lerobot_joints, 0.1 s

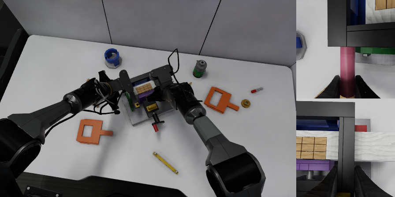R joints 32 124 -91 0 33 -2, 457 -35 98, 42 27 -87, 53 -85 -1, 18. L joints -26 114 -74 21 29 20, 438 142 81, 45 -3 -89, -79 -49 -38, 17. Camera 101 -46 870, 38 6 -92, 16 -99 0
{"right_j1.pos": 32.3, "right_j2.pos": 123.5, "right_j3.pos": -90.9, "right_j4.pos": 0.3, "right_j5.pos": 32.5, "right_j6.pos": -2.0, "right_grip.pos": 18, "left_j1.pos": -26.0, "left_j2.pos": 114.1, "left_j3.pos": -73.9, "left_j4.pos": 21.1, "left_j5.pos": 28.7, "left_j6.pos": 20.1, "left_grip.pos": 17}

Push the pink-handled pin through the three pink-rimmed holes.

{"right_j1.pos": 32.3, "right_j2.pos": 123.5, "right_j3.pos": -90.9, "right_j4.pos": 0.3, "right_j5.pos": 32.5, "right_j6.pos": -2.0, "right_grip.pos": 0, "left_j1.pos": -26.0, "left_j2.pos": 114.1, "left_j3.pos": -73.9, "left_j4.pos": 21.1, "left_j5.pos": 28.6, "left_j6.pos": 20.1, "left_grip.pos": 0}
